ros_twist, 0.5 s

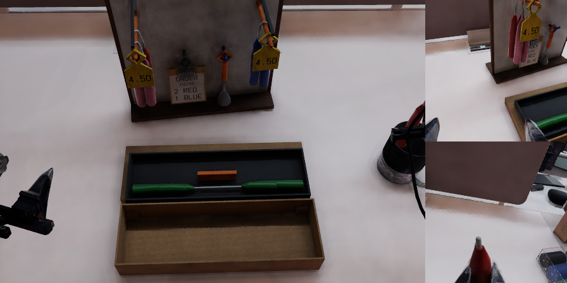R 449 -335 218, 98 -7 -16, -3 -98 22, 15. L 310 265 217, 93 -24 -26, -25 -97 0, 64. Camera 4 -1 721, 58 2 -82, 2 -100 -1

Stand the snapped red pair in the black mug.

right_twist: {linear: {x: 0.001, y: 0.013, z: -0.098}, angular: {x: -0.05, y: 0.00, z: 0.01}}
right_gripper: {position: 0.000}
left_twist: {linear: {x: 0.000, y: 0.000, z: 0.000}, angular: {x: 0.00, y: 0.00, z: 0.00}}
left_gripper: {position: 0.064}
